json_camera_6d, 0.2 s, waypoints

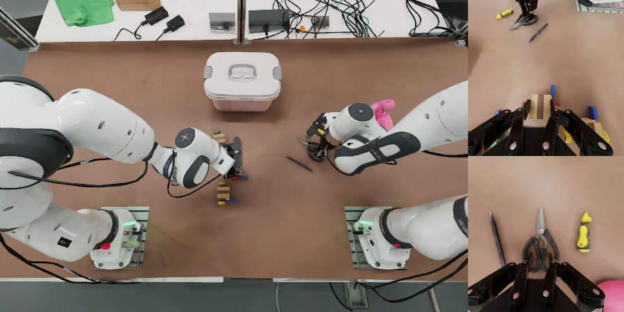R 386 -22 969, 2 32 95, 65 -72 23, 35. L 8 47 914, 44 28 85, 2 95 -32, 43. Camera 932, -1 -32 -95
{"right": {"position": [0.386, -0.022, 0.969], "rotation": [-0.758, -0.614, 0.220, 0.652, -0.722, 0.234], "gripper": 0.035}, "left": {"position": [0.008, 0.047, 0.914], "rotation": [0.897, -0.160, -0.411, 0.021, 0.946, -0.323], "gripper": 0.043}}

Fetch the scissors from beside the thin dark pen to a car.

{"right": {"position": [0.386, -0.022, 0.969], "rotation": [-0.758, -0.614, 0.220, 0.652, -0.722, 0.234], "gripper": 0.027}, "left": {"position": [0.008, 0.047, 0.914], "rotation": [0.898, -0.160, -0.411, 0.021, 0.946, -0.322], "gripper": 0.004}}
